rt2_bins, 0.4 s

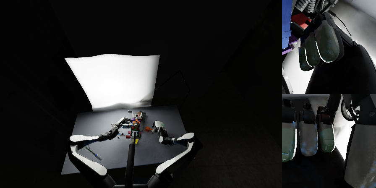R 416 -181 56, 27 83 -50, -95 30 -2, 23, tips 44 95 65, 48 50 72, 19 76 -1, 32 72 -13, 47 73 -29. L 417 20 175, 6 -98 17, 92 -1 -39, 18, tips 15 -93 65, 20 -51 71, 9 -76 -4, 27 -74 -14, 44 -77 -30. Camera -43 -41 1200, 63 -2 -78, -2 -100 1

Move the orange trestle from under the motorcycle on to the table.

0 128 128 128 128 128 128 179 128 128 128 128 128 128 128 128 128 128 128 128 128 128 128 122 130 117 124 113 127 255 128 128 128 128 128 128 128 128 128 128 128 128 128 128 128
